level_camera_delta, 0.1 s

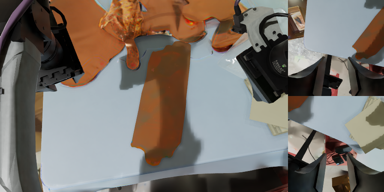R 212 463 284, -17 91 37, 82 -8 57, 40. L -193 437 303, -18 89 43, 92 0 39, 41. Camera 721, -6 86 51, 100 7 0

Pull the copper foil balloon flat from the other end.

R513478504501522511501 L500500500500500500499
